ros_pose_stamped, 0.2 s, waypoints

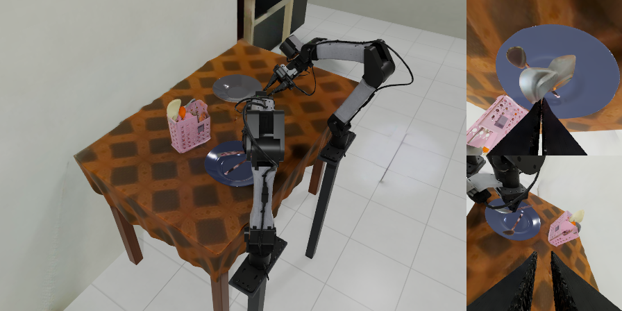R 275 -204 220, 38 80 -46, 85 -10 52, 23. L 235 -2 94, 29 -7 -95, -54 81 -22, 3. Camera -258 837 983, 40 -61 -68, -84 -55 0
right_pose: {position: {x: 0.2755, y: -0.2042, z: 0.2198}, orientation: {x: -0.547, y: -0.658, z: -0.501, w: 0.129}}
right_gripper: {position: 0.0232}
left_pose: {position: {x: 0.2349, y: -0.0021, z: 0.0937}, orientation: {x: -0.295, y: 0.944, z: -0.075, w: 0.131}}
left_gripper: {position: 0.0034}

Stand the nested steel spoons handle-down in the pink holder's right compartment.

right_pose: {position: {x: 0.2756, y: -0.2045, z: 0.2201}, orientation: {x: -0.548, y: -0.658, z: -0.499, w: 0.130}}
right_gripper: {position: 0.0243}
left_pose: {position: {x: 0.2350, y: -0.0024, z: 0.1087}, orientation: {x: -0.297, y: 0.940, z: -0.098, w: 0.137}}
left_gripper: {position: 0.0000}
